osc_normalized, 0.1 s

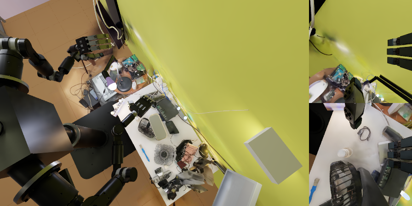R 419 -35 95, -34 -12 -93, -90 33 28, 114, tips -112 -40 144, -161 -173 131, -136 -195 131, -109 -214 123. L 416 444 295, 78 2 -63, 63 -1 78, 114, tips -112 41 144, -161 174 130, -136 197 129, -109 216 121. Camera 393 -329 1278, 13 22 -97, 85 -52 0

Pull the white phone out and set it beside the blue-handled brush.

[-0.005, -0.006, -0.028, 0.003, 0.001, -0.003, -1.00, 0.000, 0.000, 0.000, 0.000, 0.000, 0.000, 0.000, 0.000, 0.000, 0.000, 0.000, 0.000, 0.000, 0.000, 0.000, 0.000, 0.000, 0.000, -1.00, 0.000, 0.000, 0.000, 0.000, 0.000, 0.000, 0.000, 0.000, 0.000, 0.000, 0.000, 0.000]
